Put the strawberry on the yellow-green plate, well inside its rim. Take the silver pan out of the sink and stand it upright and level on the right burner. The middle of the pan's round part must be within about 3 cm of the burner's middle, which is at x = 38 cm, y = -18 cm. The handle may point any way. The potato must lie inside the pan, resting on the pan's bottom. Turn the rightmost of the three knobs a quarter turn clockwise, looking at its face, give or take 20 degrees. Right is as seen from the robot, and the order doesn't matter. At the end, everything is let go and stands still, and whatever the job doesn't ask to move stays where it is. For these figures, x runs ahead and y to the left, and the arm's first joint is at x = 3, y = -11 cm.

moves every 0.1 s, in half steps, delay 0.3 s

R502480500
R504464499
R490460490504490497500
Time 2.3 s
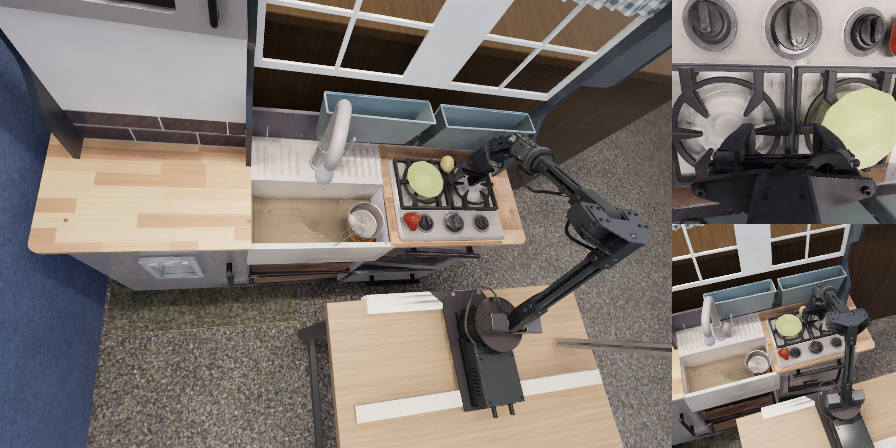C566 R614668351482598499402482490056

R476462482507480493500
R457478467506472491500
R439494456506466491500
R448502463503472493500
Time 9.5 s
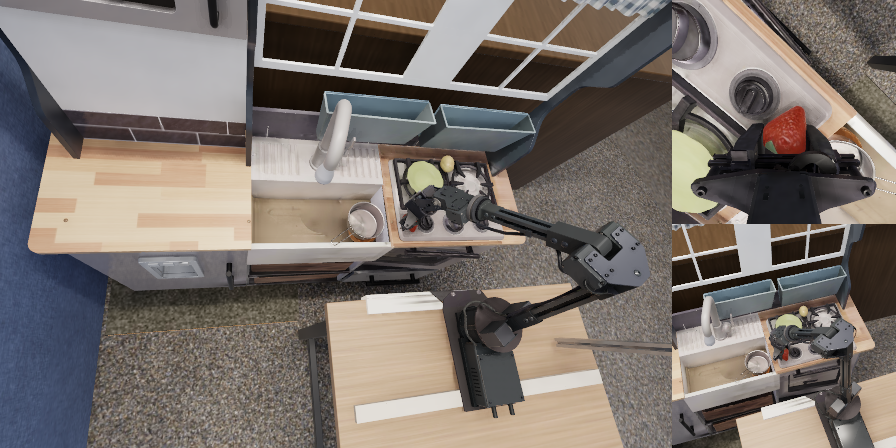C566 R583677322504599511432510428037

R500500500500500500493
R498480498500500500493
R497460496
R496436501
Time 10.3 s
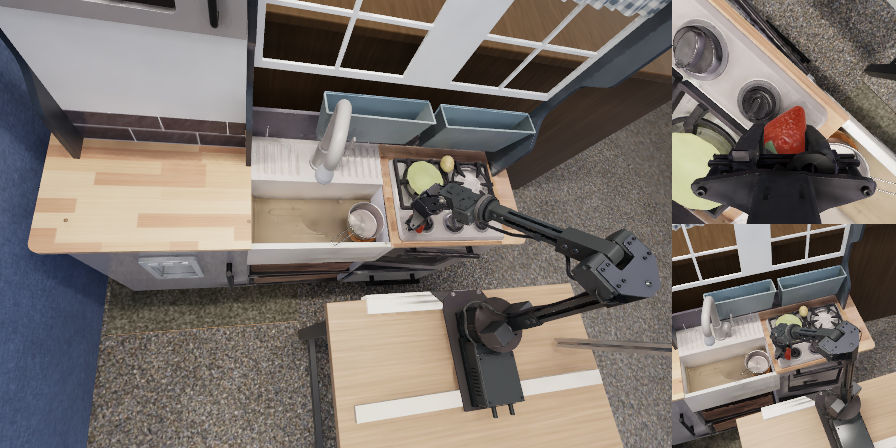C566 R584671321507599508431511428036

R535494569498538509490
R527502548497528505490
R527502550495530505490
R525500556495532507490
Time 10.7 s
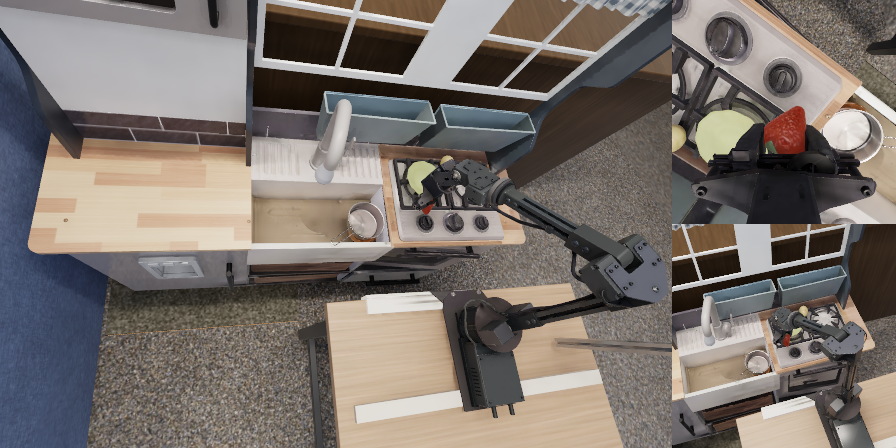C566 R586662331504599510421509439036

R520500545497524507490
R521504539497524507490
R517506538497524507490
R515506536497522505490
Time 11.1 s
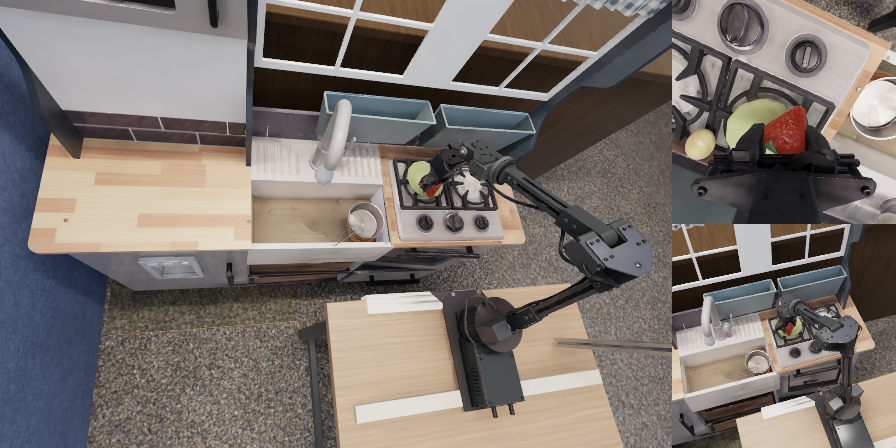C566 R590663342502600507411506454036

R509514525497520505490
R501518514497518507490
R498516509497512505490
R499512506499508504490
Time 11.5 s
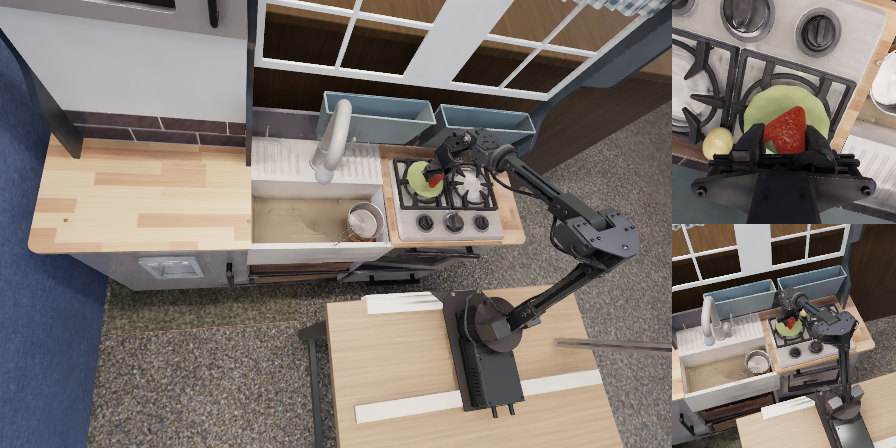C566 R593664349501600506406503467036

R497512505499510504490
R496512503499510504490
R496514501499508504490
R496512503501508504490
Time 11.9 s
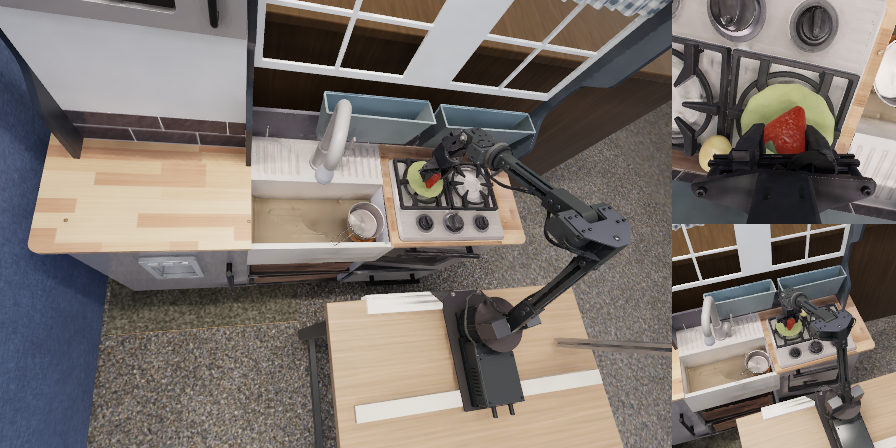C566 R593667350500600503404501473036

R496506503500506502490
hold
hold
hold
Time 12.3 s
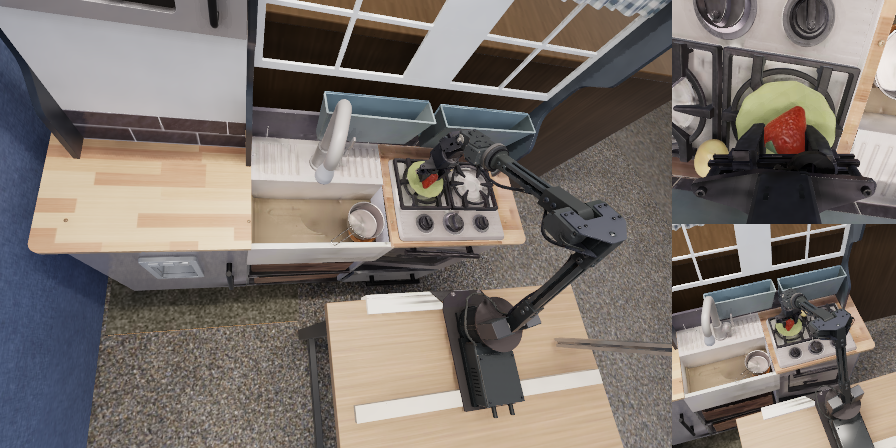C566 R593669351499600504403500477036

hold
R498498500500502502514
R500498500500500502514
R502500500500500502509
hold
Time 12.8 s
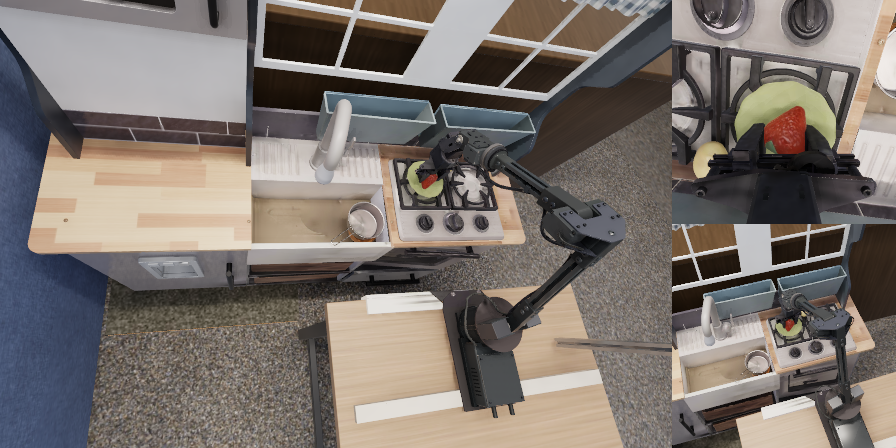C566 R593670351499600503402500478037

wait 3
R500480502
R500462502
R504444501
R509426506
R532448517514510508500
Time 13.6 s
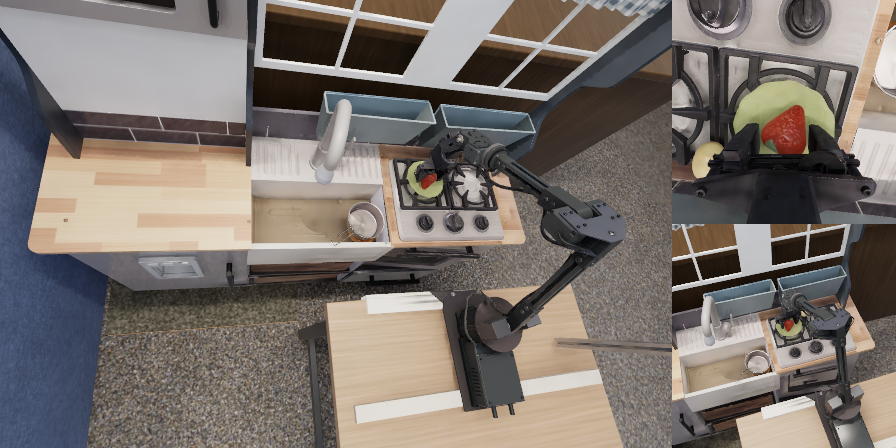C566 R592669350498600503402499479048

R555474524525518512500
R572494525525522514500
R568502518520520511500
R555504512516516507500
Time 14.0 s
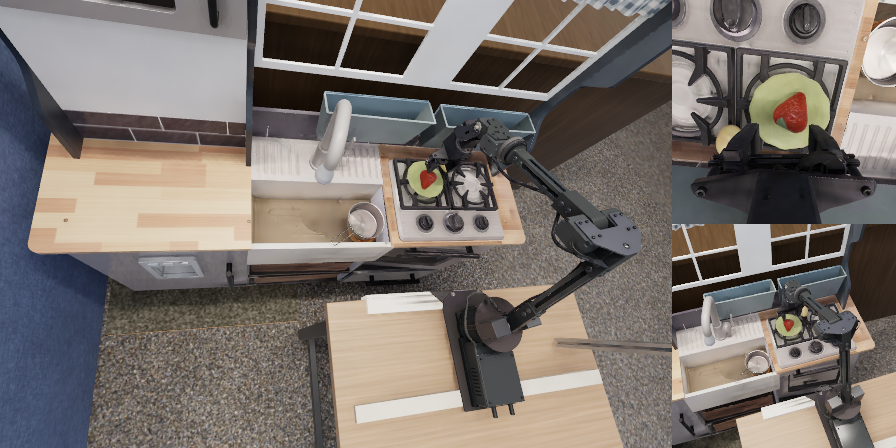C566 R597658355494599512401496484048

R541508511514512508500
R533510512514510508500
R526510509511508506500
R519508505507504503500
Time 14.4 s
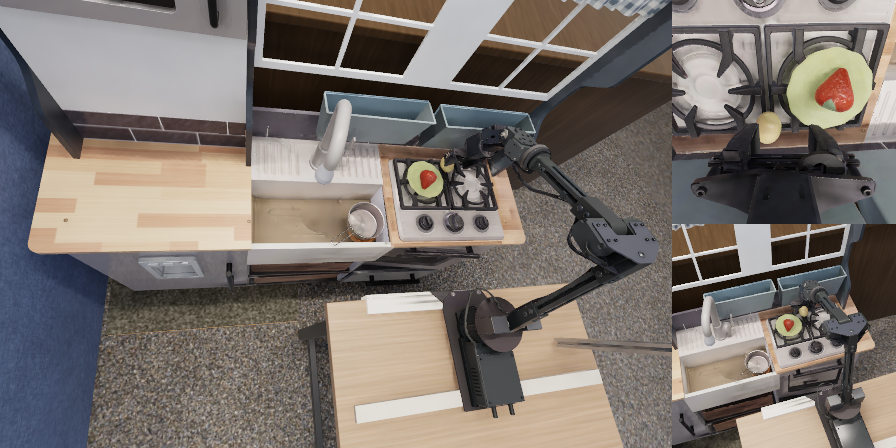C566 R607659359488596525401490494048

R508512501
R500514502
R498516502
R498518500
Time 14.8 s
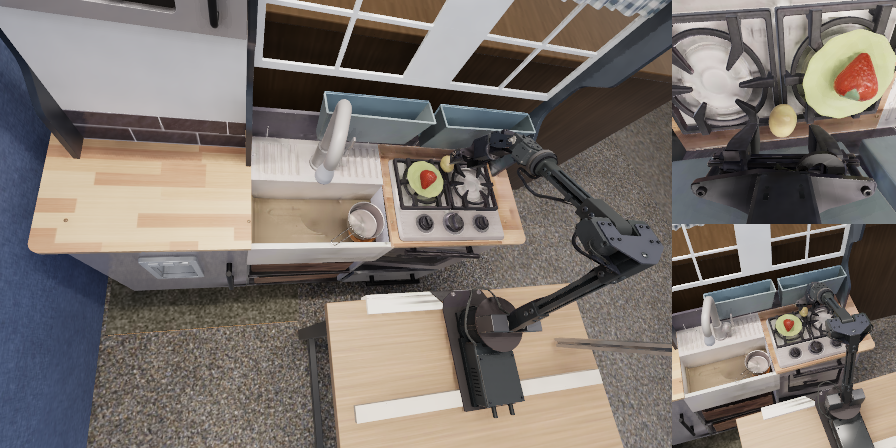C566 R611660361487594531401487497048

R498520500
R498516498
R498508498
R497506496
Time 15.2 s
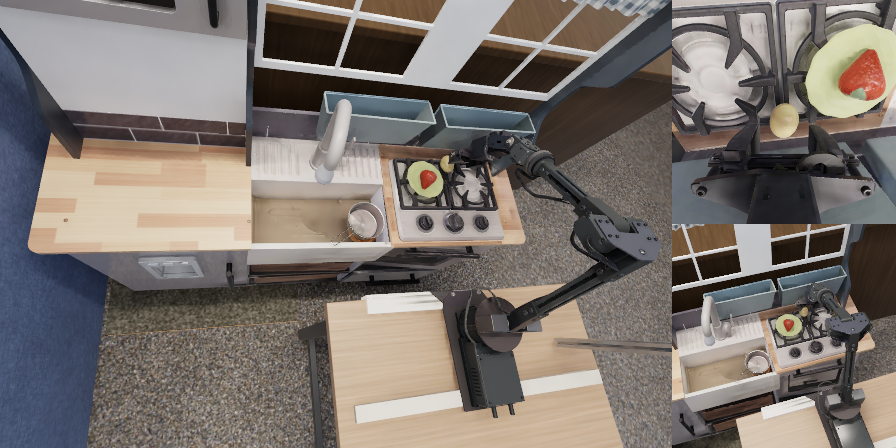C566 R611661362487594533401487497048

R497504496
R497504496
R497504496
R497504496
R497504496
R498504498
R498504498
R498502498
R498504498
R498504498
R498504498
R498504498
hold
R494514503
R493528507
R493534507
R495528507
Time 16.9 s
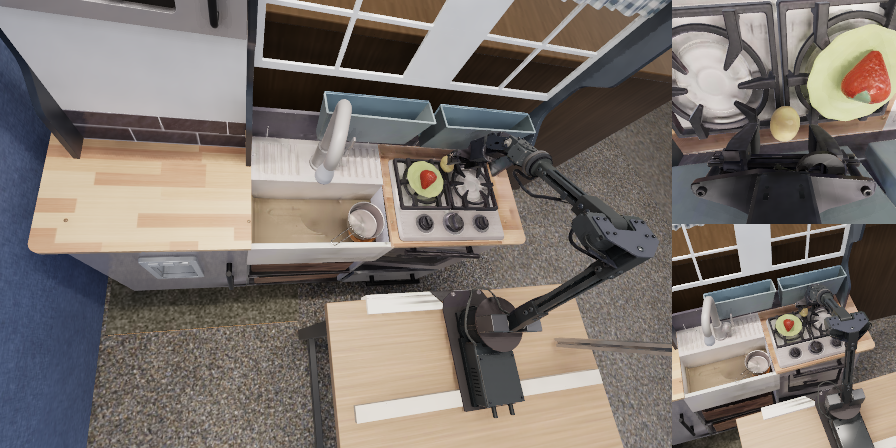C566 R611663362487594532401487497048

R495522507
R495514507
R497512505
R497512505
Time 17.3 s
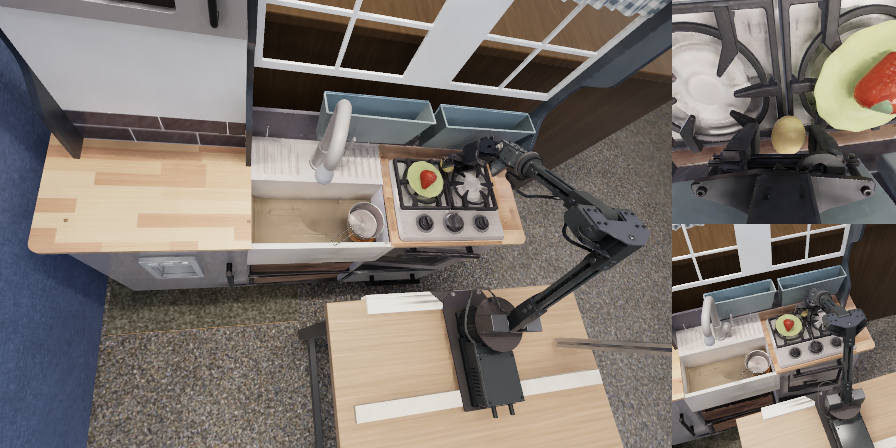C566 R611669363487594531401487498048

R497514505
R495514507
R497514507
R498512502
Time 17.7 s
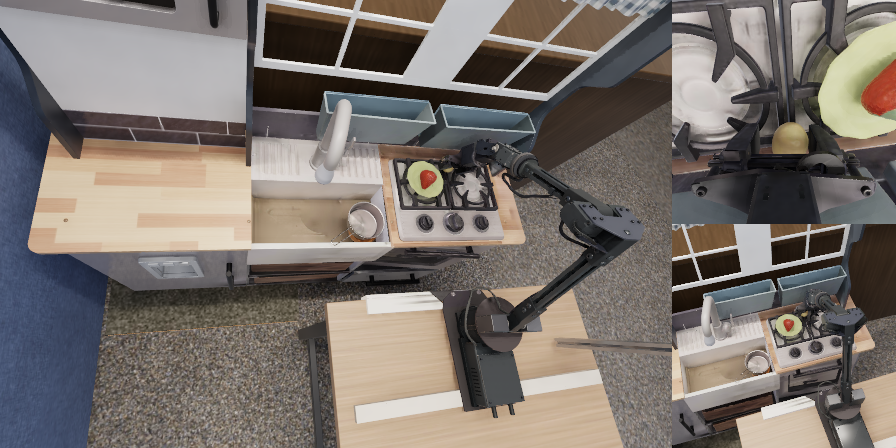C566 R611672363487594531401487499048

R498510500
R500510500
R500510498
R500510498
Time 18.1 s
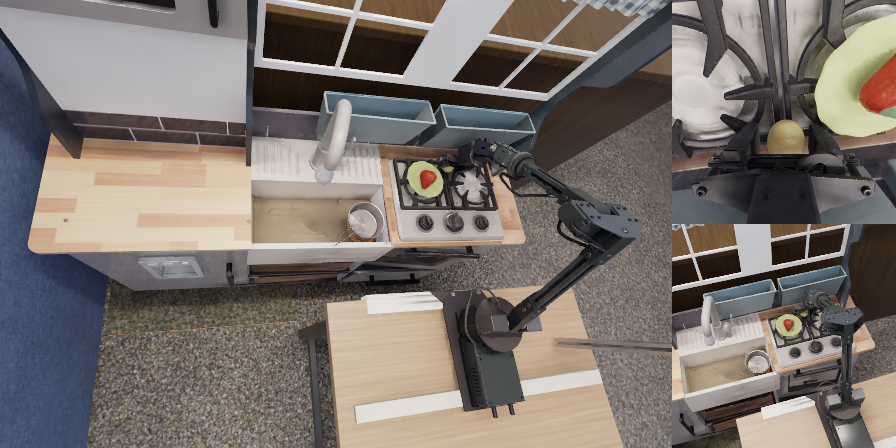C566 R610672364487594532401487498048

R500510498
R500510498
R500510498
R500510500
R502506500
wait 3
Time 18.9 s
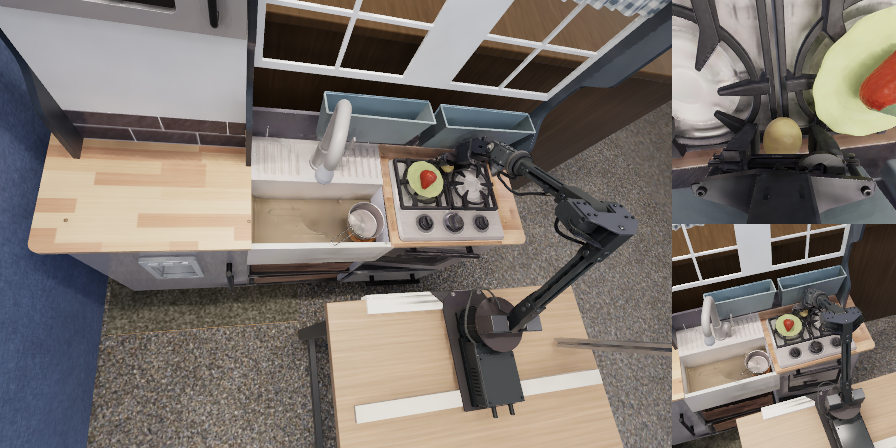C566 R609673366486594532401487496048

R498500498500498502493
R500498500500498502493
R500498498500500500486
R500496498500502500486
R500494500500500500486
R500494500502500500486
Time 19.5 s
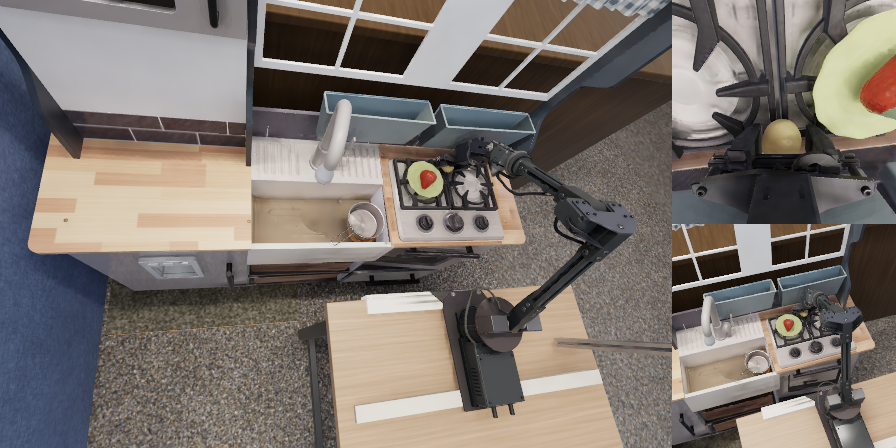C566 R609673365486594532401486495040

R500494502502500500486
R500492502502500500493
R500494500500500500493
R501474494500500500493
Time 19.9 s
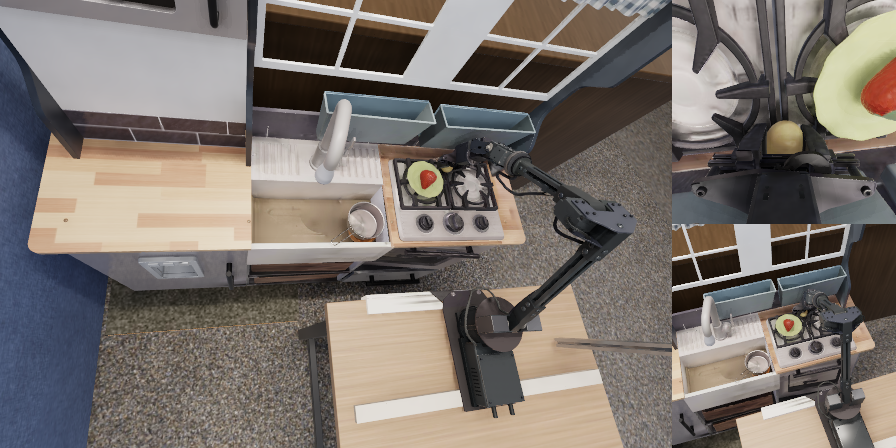C566 R609674365486594531401486495032

R504454489
R509424480
R512394477
R491408471506502497490
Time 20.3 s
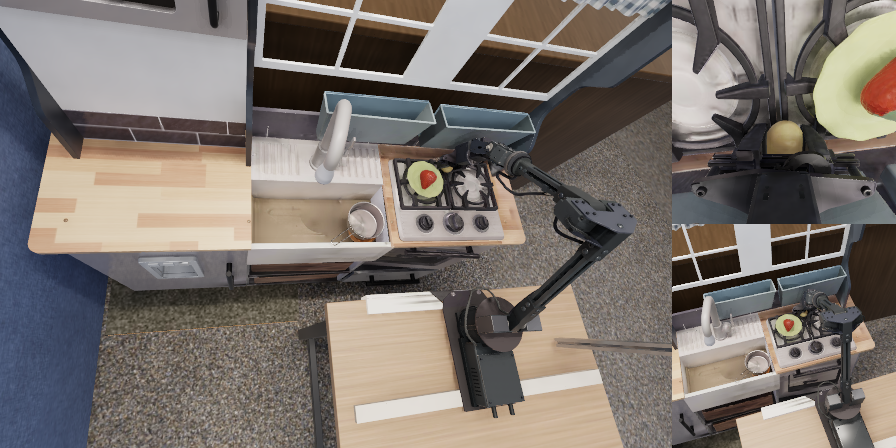C566 R609673365485594530401486495032

R469430465503504495490
R468458471
R454478470498496498490
R442490462495498497490
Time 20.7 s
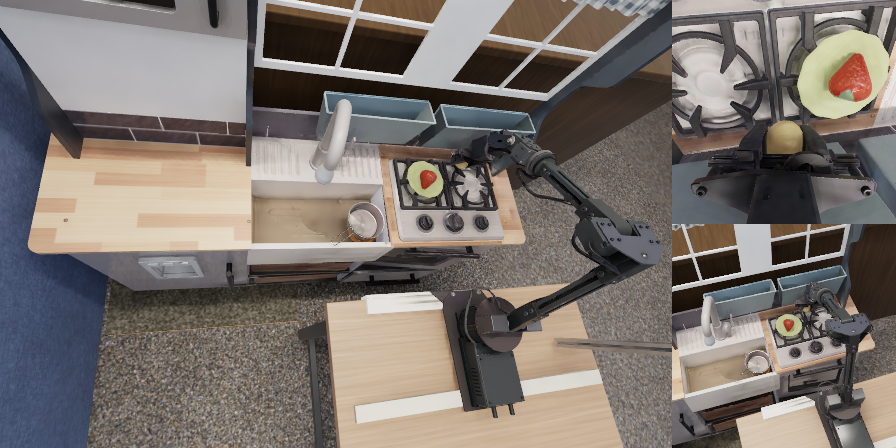C566 R609659359486594530401486499032

R435494457495498495490
R452490472
R452490470499496496490
R446492461495502497490
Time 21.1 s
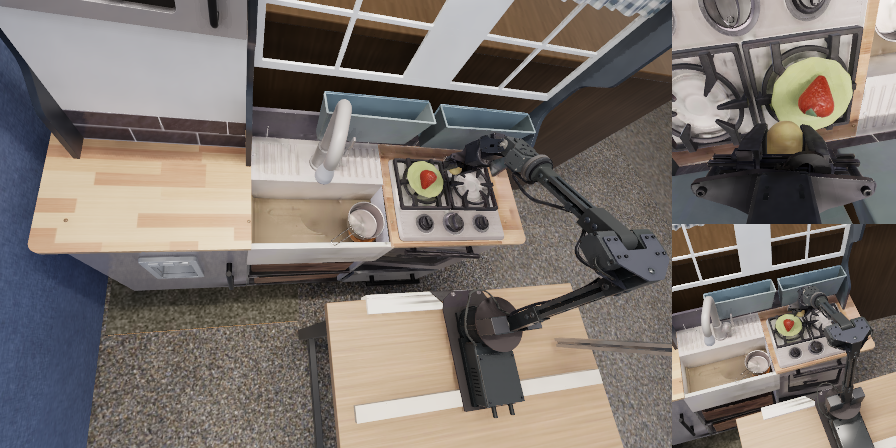C566 R599658352488596526401487503031

R437494455495500497490
R435498455495498495490
R433500455495498495490
R437502457495498497490
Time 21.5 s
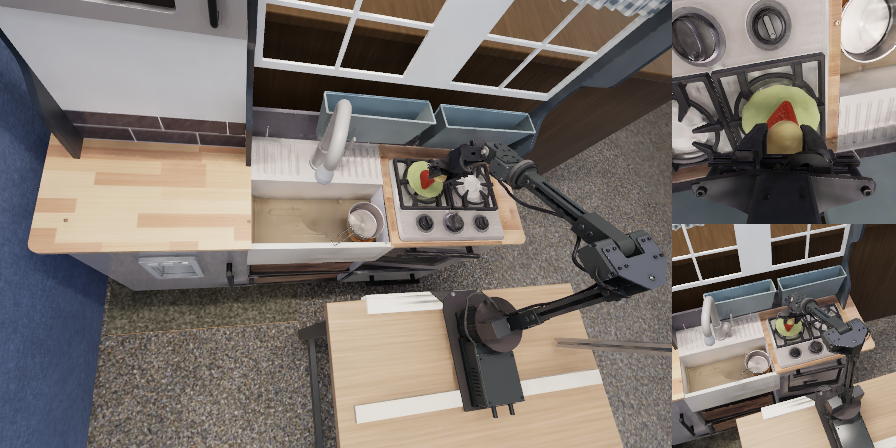C566 R590658346489597522401488506031

R439510456495498497490
R439518458495500495490
R440522460493500495490
R442526460493500495490
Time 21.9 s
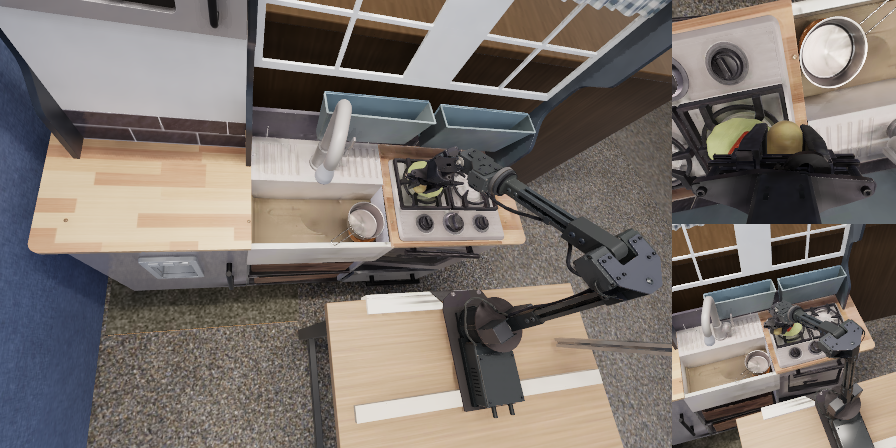C566 R579660339490598519401488510031

R442526462493500495490
R444524463493498495490
R463512478
R475516488500500498490
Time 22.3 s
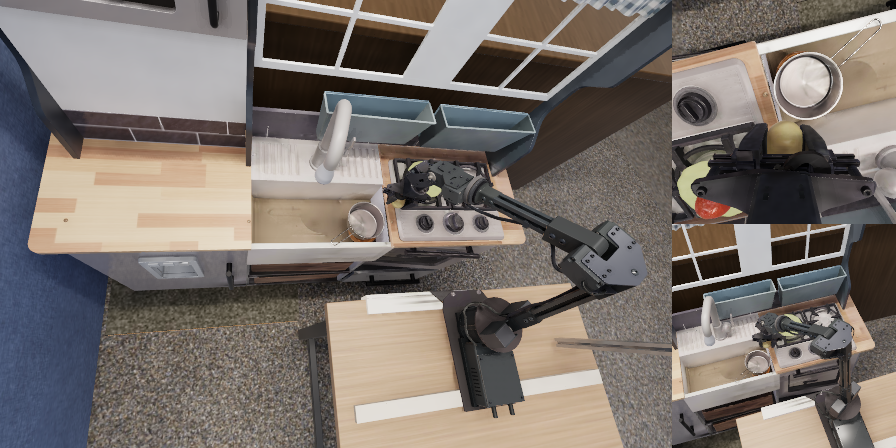C566 R567668330494599510401493515031

R483520495500504500490
R485524495498502498490
R485516497
R490510500500502502490
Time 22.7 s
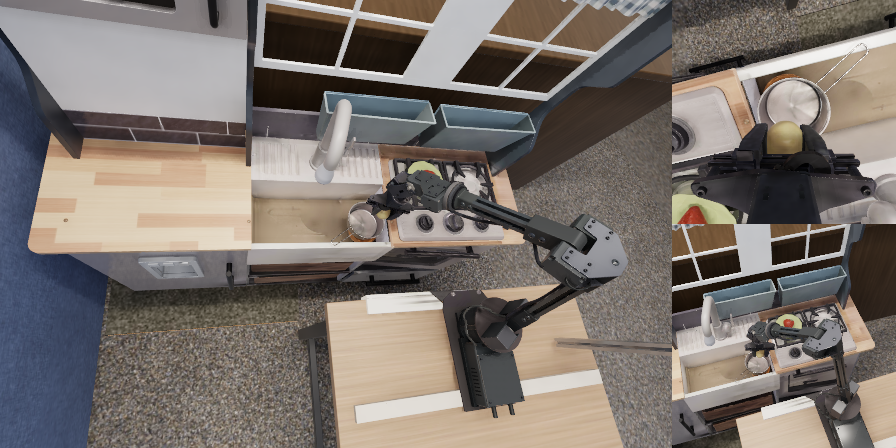C566 R563672326497600507401496515031

R492508501
R495508505500502502490
R494508503
R494508503500504502490
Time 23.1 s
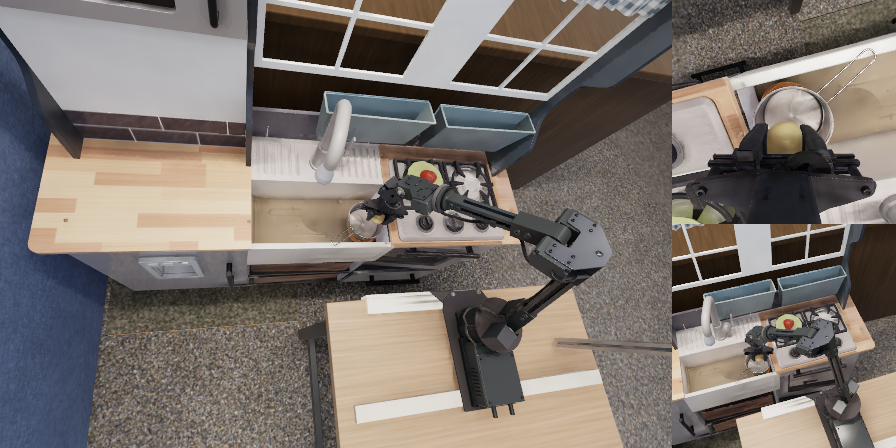C566 R562677325499600505401498516031

R497506505
R497502505
R495496505
R495492505
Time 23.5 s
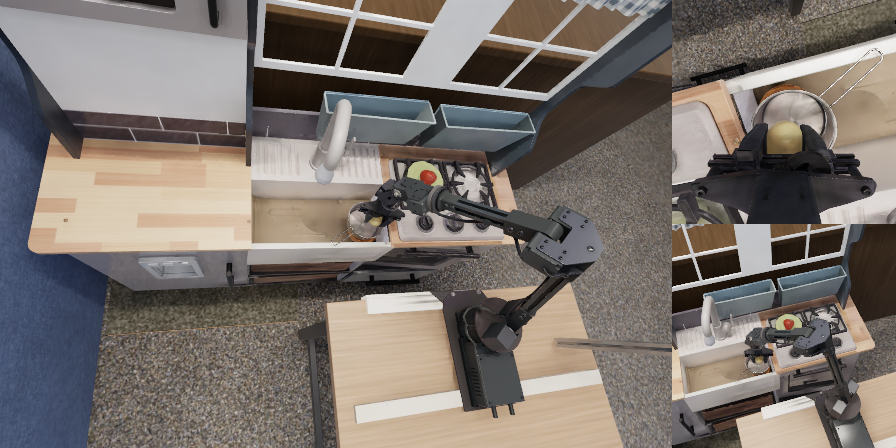C566 R562680325500600503401499517031

R495492505
R495492505
R495492505
R495490505
R495490505
R494492503
R495492505
R494492503
R495490505
R494492503
R495492505
R493502505
R491514506
R492520503
R494520503
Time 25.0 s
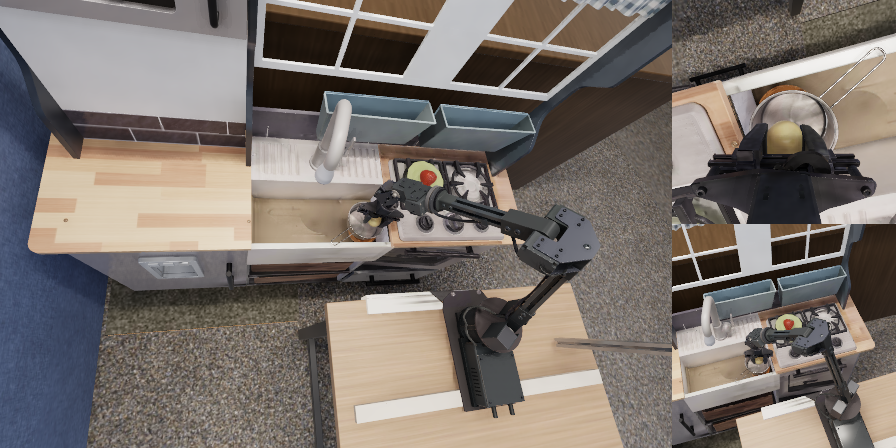C566 R561681325499600504401499517031

R492516503
R492510503
R494508503
R492508503
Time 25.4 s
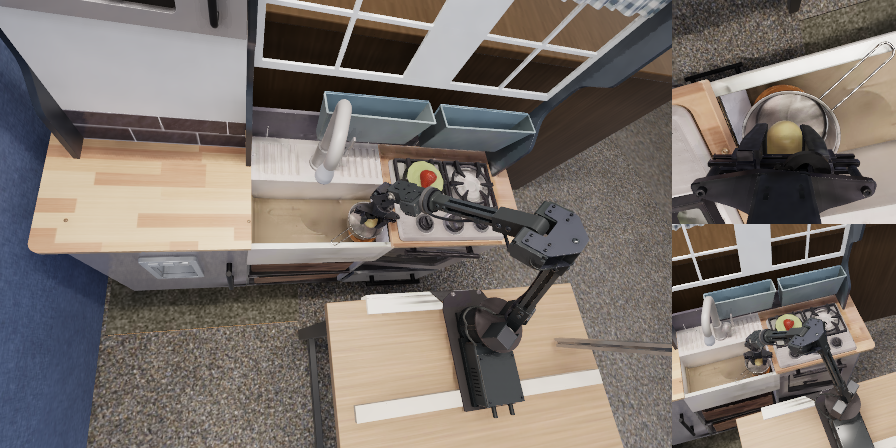C566 R561686326499600503401499517031

R492508503
R494508503
R492502501
R494498501
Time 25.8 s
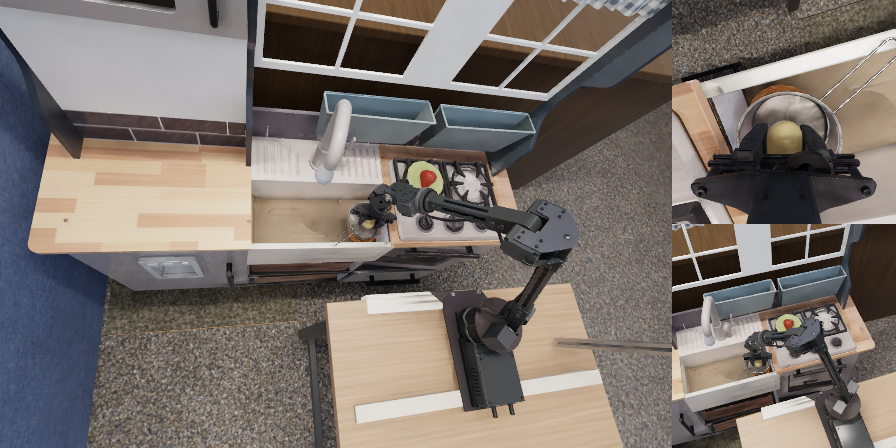C566 R561688326499600503402499517031

R494496501
R494494501
R494494501
R494496501
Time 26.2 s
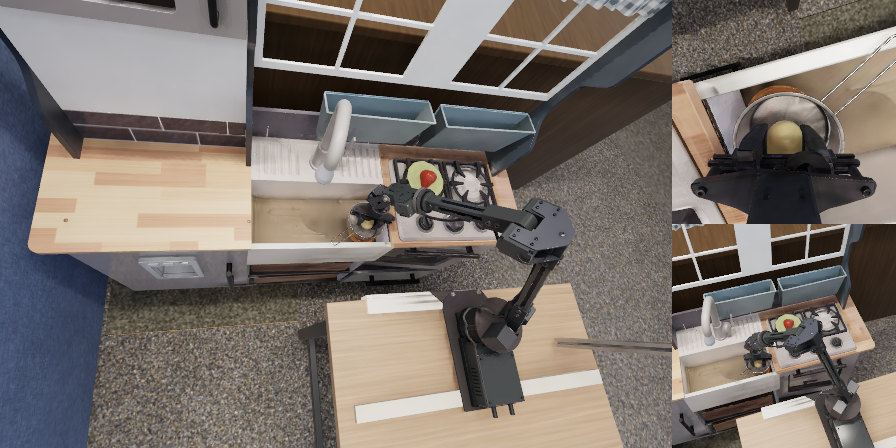C566 R560690326499600503402499518031

R494494501
R494494501
R494494501
R494494501
R494494501
R494496501
R494494501
R494494499
R494494501
R494494501502500502514
R494494501502502502512
R494494501502502502508
R494494501
R494494501
R496494501
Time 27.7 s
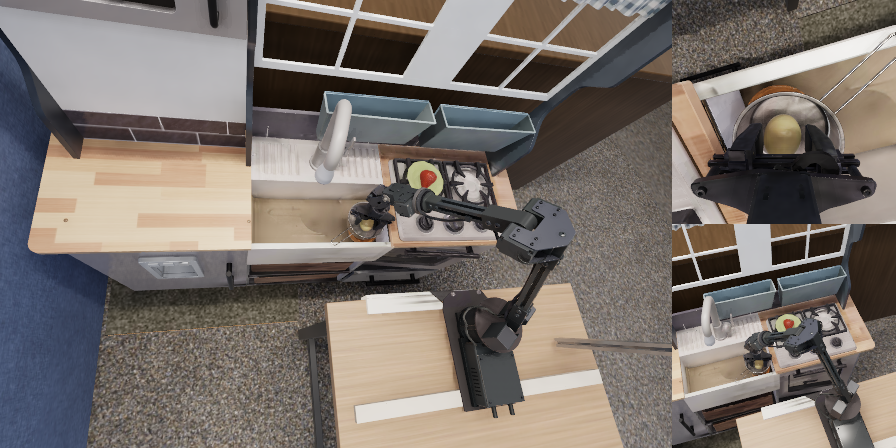C566 R560690327499600503402499519041

R494480501
R494464501
R488446502
R481426506
R467448508
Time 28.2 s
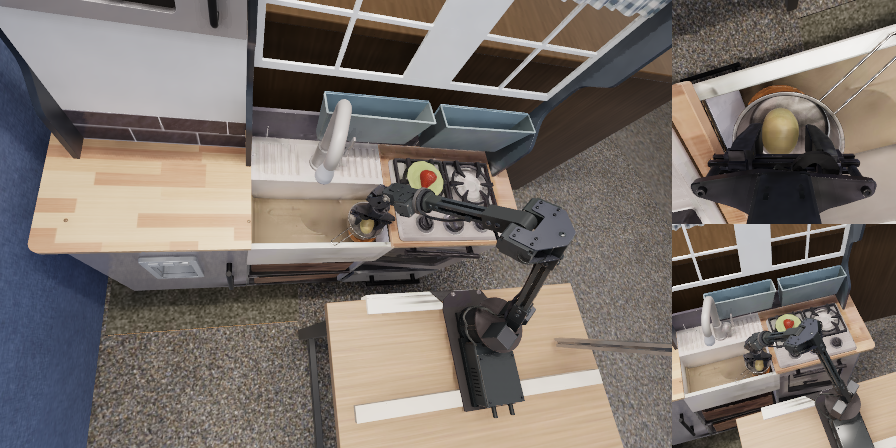C566 R560689326500600503402499519041

R461476509
R464492505
R474498501
R478498500
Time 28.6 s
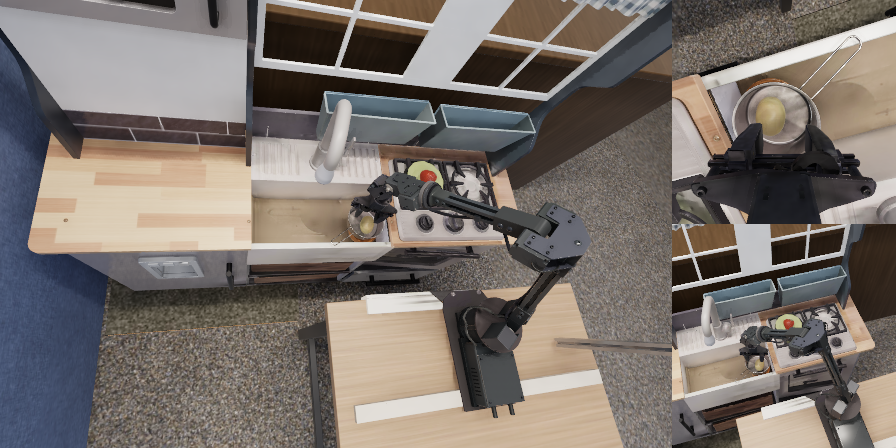C566 R555679328497600505402496520041

R484496499
R487502498
R490506500
R490508500
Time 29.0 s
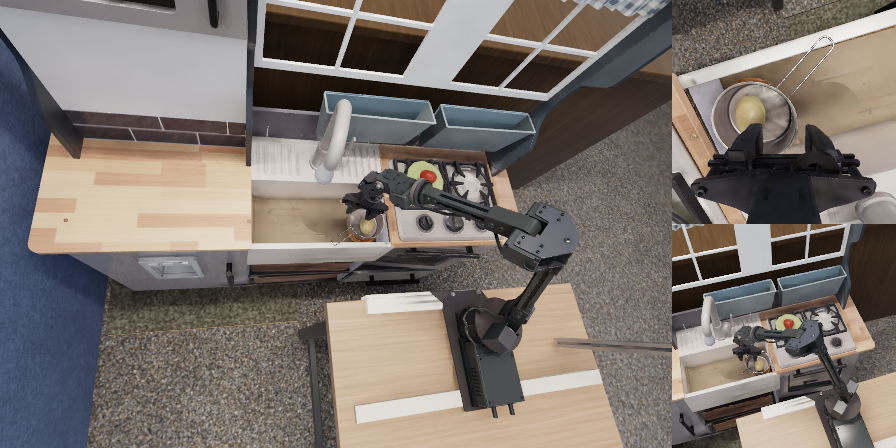C566 R551680329497600505402496520041

R488506502
R492502499
R496498499
R496494499
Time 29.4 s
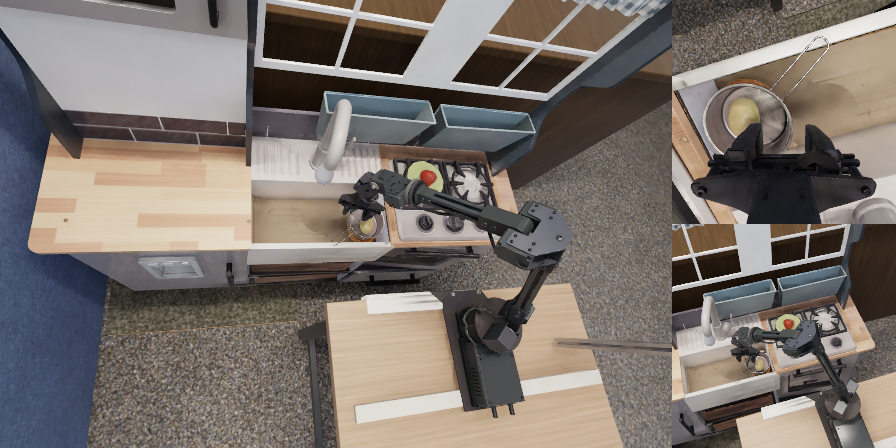C566 R550682329498600504402497520041

R496494499
R496494499
R496494499
R498496500
R498494500
R496494499
R496494499
R496494499
R498494500
R498494500
R496496501
R496504499500498500493
R494514499500498500493
R494520499500498500486
R496518499500498500489
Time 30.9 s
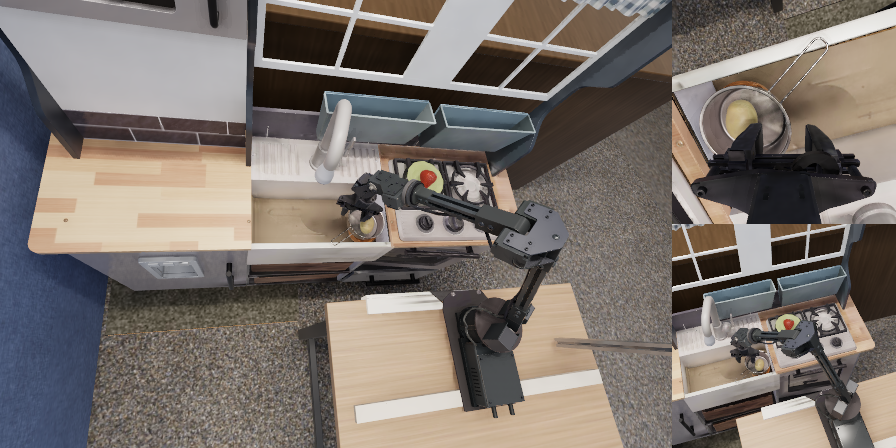C566 R550682329498600504402498519040

R496514499502500502493
R494506501
R496508499
R495512497
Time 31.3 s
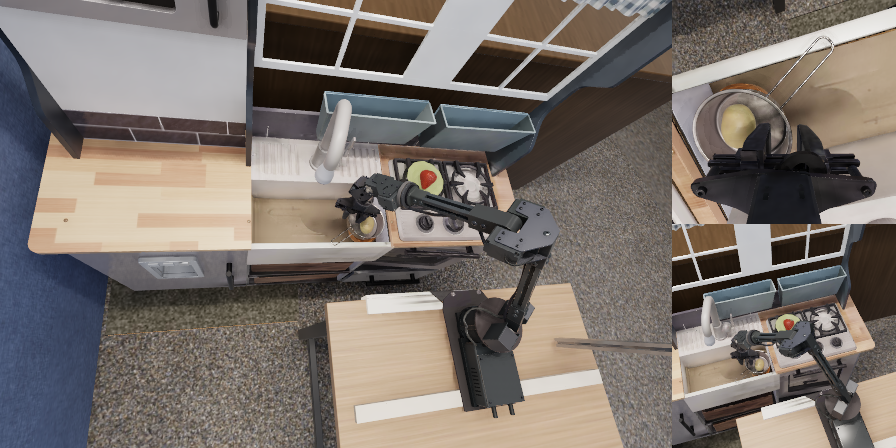C566 R550686328499600503402499519026

R496514499
R498510498
R496502499
R496498501
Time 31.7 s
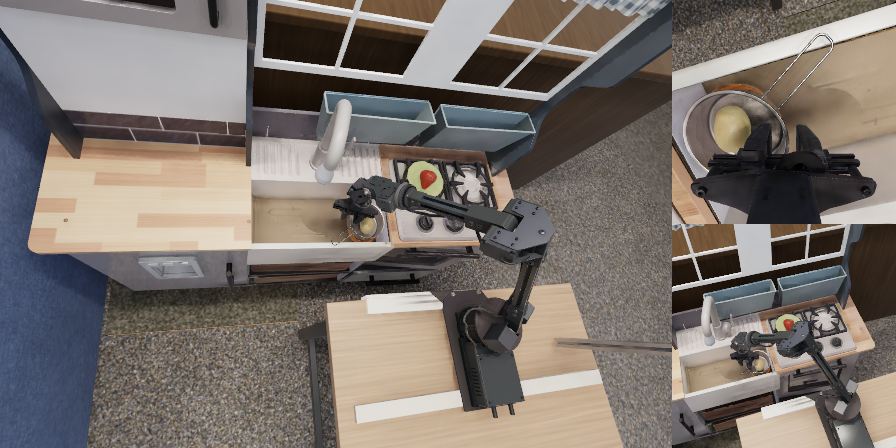C566 R549689328499600504402498519025

R496498501
R496498501
R496498499
R496496501
R496494501
R496496501
R496496499
R496496501
R496496501
R496496501
R496496501
R496496501500500500476
R496496501500500500476
R496496501500500500489
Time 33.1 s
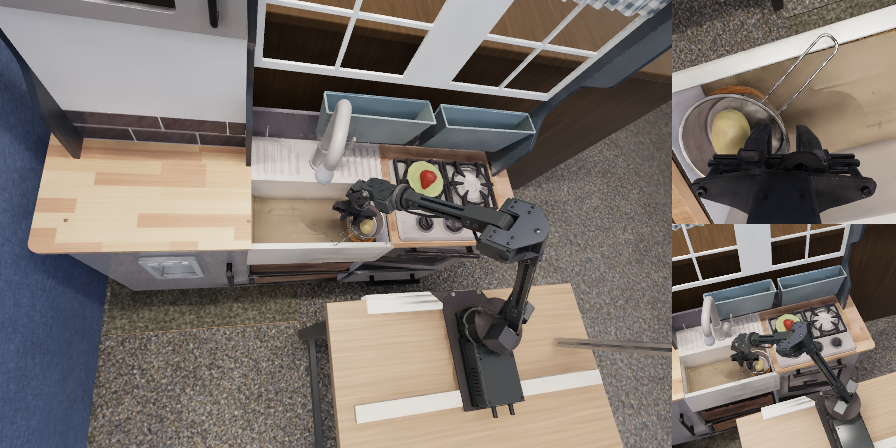C566 R549690328499600504402498519025

R496498499
R498496498
R498496500
R498476498
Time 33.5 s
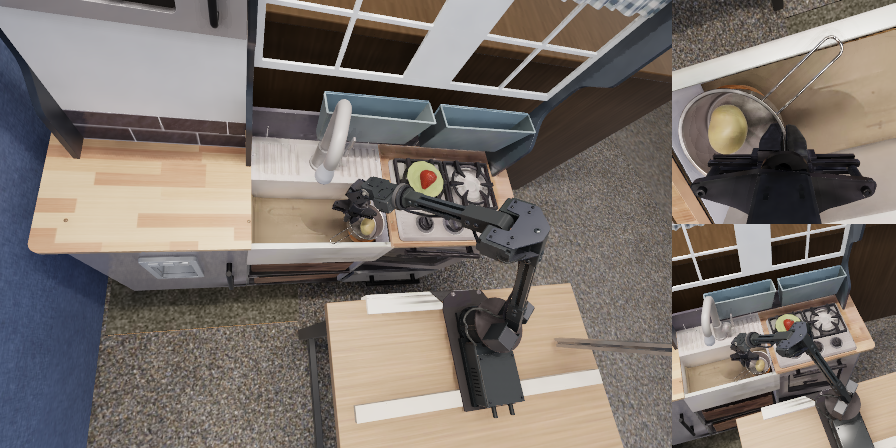C566 R549690329499600504402498519005

R498454498
R496422501
R492388503505500505496
R496374511507500507496
R505378515505502505496
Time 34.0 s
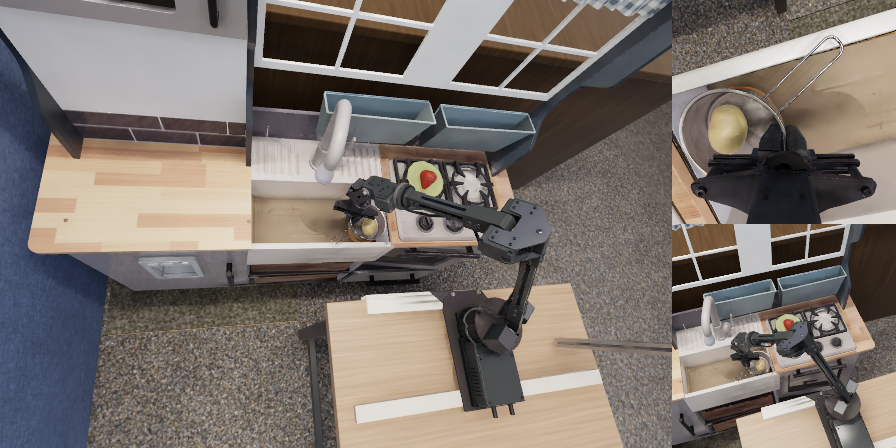C566 R550687328501600502402501519005

R531398523
R554416531505498503496
R572440536504498501496
R578460537504500501496
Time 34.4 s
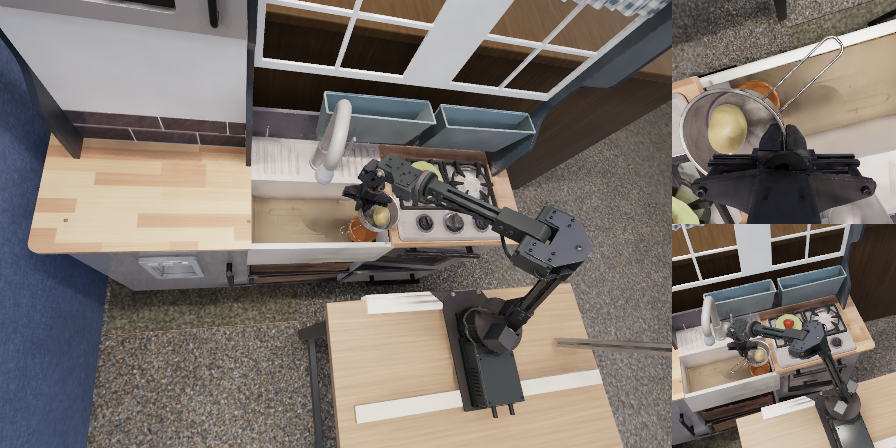C566 R550667327500600502402500519005

R577470531502500500496
R576476529502498498496
R579480530
R580482528504498497496
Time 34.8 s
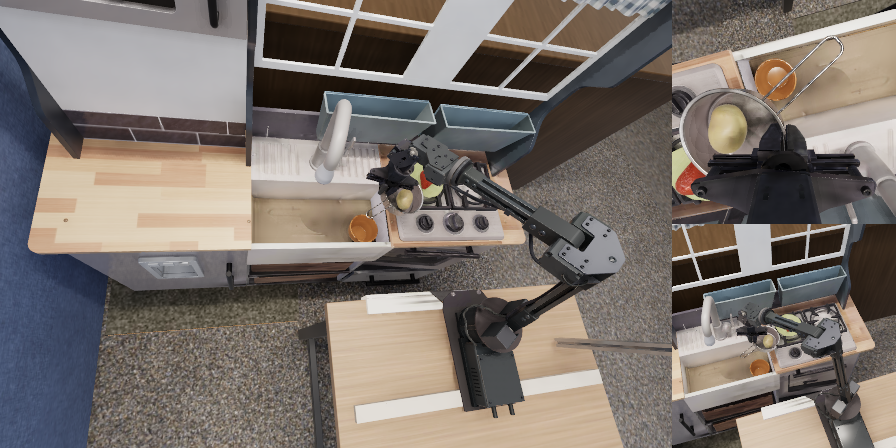C566 R560656334498600504401497515005

R583486530
R583488531504498497496
R581490530502498498496
R581492530502498498496
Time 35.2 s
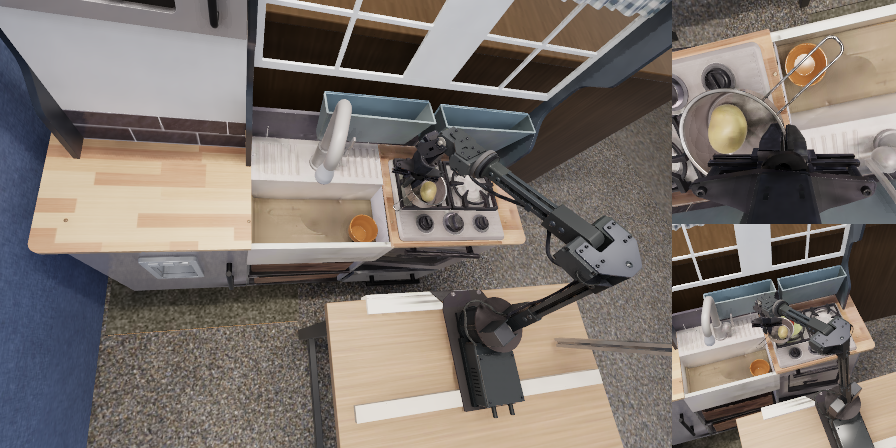C566 R573655338499600503401499512005

R583492530504498497496
R583492530504498497496
R583492530503500495496
R585494529503500495496
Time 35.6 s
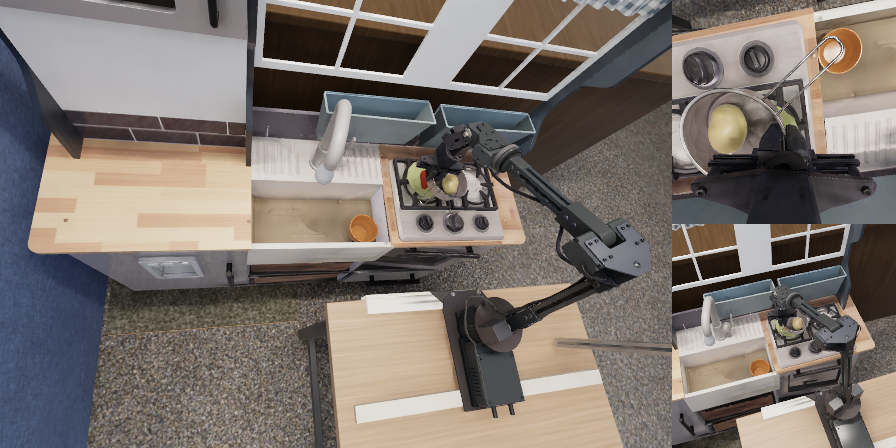C566 R587655344500600503400500507005

R582496528501498496496
R582500528502498498496
R583502530502498498496
R572500527501498496496
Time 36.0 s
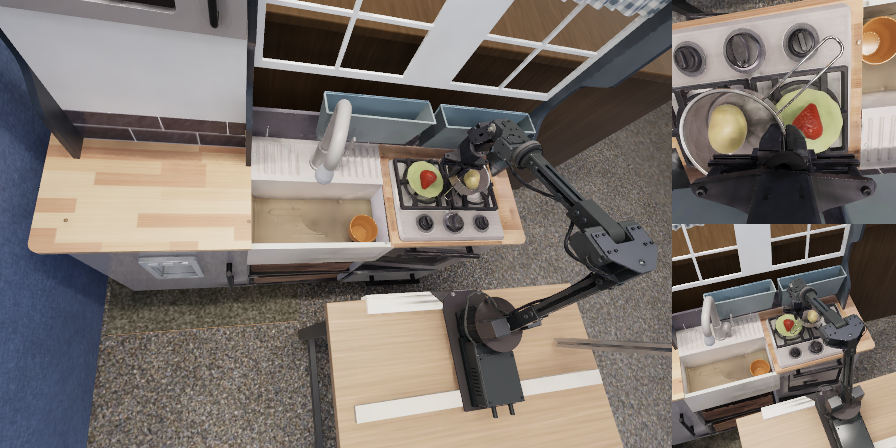C566 R601655348502600502400502504005

R555520520
R537538512501498496496
R523530504
R512524500502496498496
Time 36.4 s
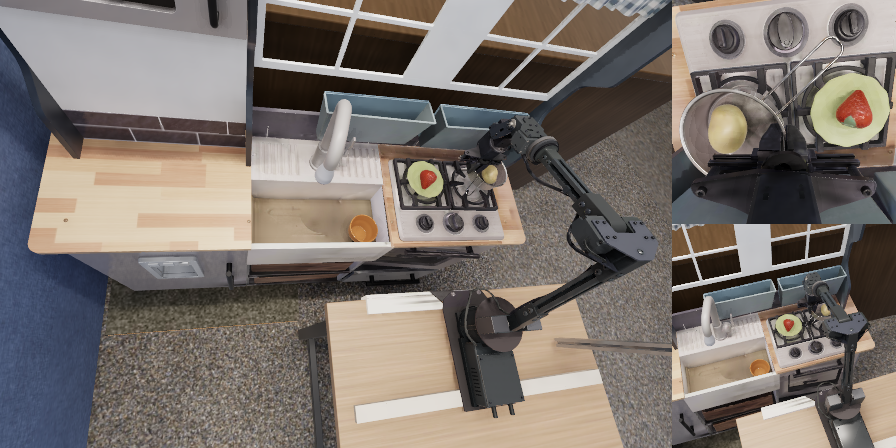C566 R614656353503600502400503501005

R506524501
R506526499499496496496
R504524497
R504516497
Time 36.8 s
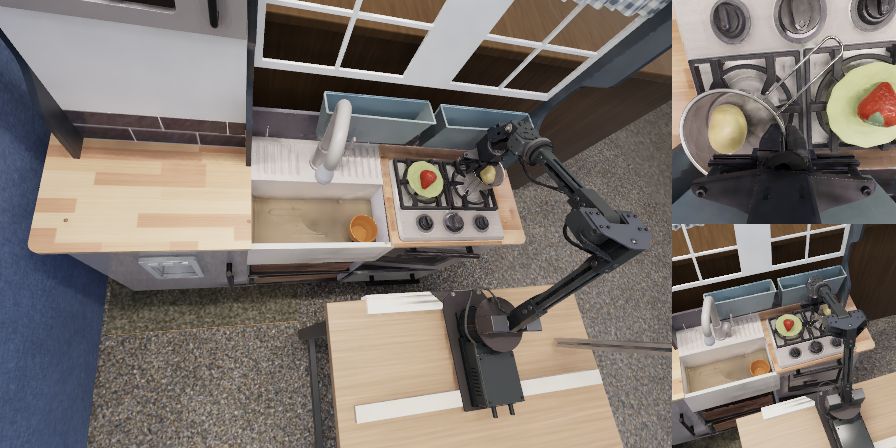C566 R617662356503600505400503500005

R502510500502496498496
R502510500
R500512498
R502512498
